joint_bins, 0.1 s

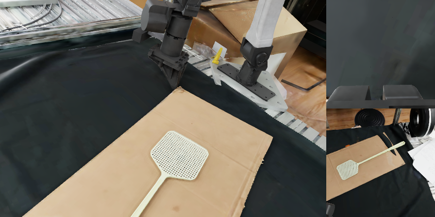R joints -26 100 58 -45 0 44, 252 -89 20, 4 -1 -100, -94 -34 -3, 0. Camera 797 283 445, -64 -46 -62, -70 67 23

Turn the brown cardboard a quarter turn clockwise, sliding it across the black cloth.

131 124 123 129 128 134 0
